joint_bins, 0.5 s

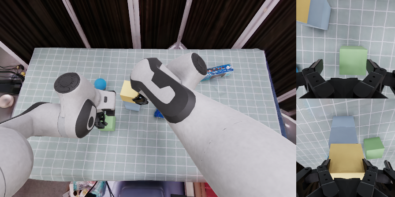R joints 20 9 3 -128 54 142 33, 512 51 189, 4 57 -82, -99 11 2, 58. L joints -1 -4 -7 -153 -10 150 40, 423 185 121, 3 -8 -100, -99 -10 -2, 85. Camera 236 -17 842, 36 3 -93, 9 -100 1

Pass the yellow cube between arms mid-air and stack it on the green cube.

126 124 126 134 117 113 129 53 128 125 137 158 80 91 168 255
